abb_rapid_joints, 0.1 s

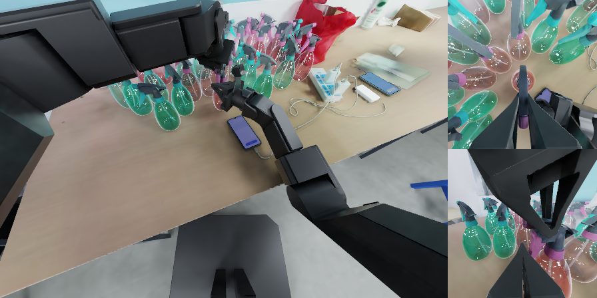R joints -29 1 19 -74 -20 35 13, 660 58 135, 57 82 4, 82 -57 -1, 0. L joints 81 -19 -85 85 80 45 -66, 686 39 179, 42 -15 -90, -34 -94 0, 12. Torso joints 100. Base. Camera 219 26 450, 50 0 -86, -1 -100 0
T_ROB_R: MoveAbsJ [-29.4,1.4,19.4,-74.4,-19.8,35.4,12.5], vmax, fine, tool0;
T_ROB_R: g_MoveTo 0.0;
T_ROB_L: MoveAbsJ [81.1,-19.3,-84.6,84.6,79.8,44.8,-66.0], vmax, fine, tool0;
T_ROB_L: g_MoveTo 12.2;
Set_torso [100.0];
Set_base [0.0,0.0,0.0];

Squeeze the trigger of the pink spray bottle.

T_ROB_R: MoveAbsJ [-29.6,2.1,19.7,-74.4,-20.2,35.0,12.5], vmax, fine, tool0;
T_ROB_L: MoveAbsJ [80.4,-18.6,-85.1,84.5,79.8,44.6,-65.9], vmax, fine, tool0;
T_ROB_L: g_MoveTo 0.0;
